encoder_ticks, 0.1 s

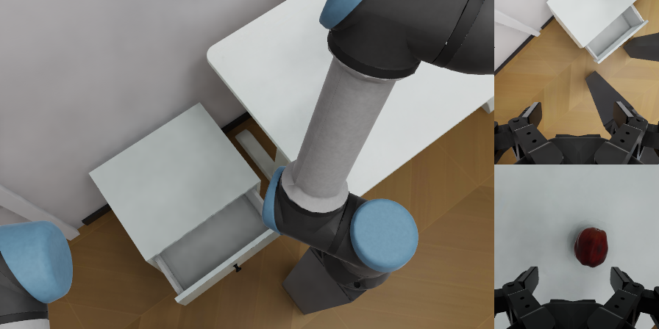R joints -240 -68 114 -136 -90 1, 381 -643 135, 0 0 -100, -88 -48 0, 85. L joints -203 -116 117 -89 -91 18, 324 253 397, -3 -1 -100, -65 -76 2, 85. Camera 14 25 1074, 27 -20 -94, -59 -81 0
-684,1271,3345,504,1025,2063,85,-261,726,3376,1038,1013,2252,85

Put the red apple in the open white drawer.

-716,1314,3346,461,1025,2048,85,-261,726,3376,1038,1013,2252,85
